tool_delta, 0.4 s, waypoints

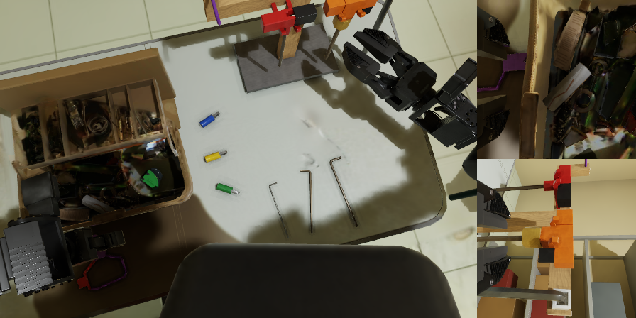R 230 637 388, -72 -1 70, 70 1 72, 22. L -282 756 -3, 1 100 5, 95 -3 32, 46. Camera 780, 0 97 23, 100 0 0

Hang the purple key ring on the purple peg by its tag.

R500500500500500500501 L511474505503496493501
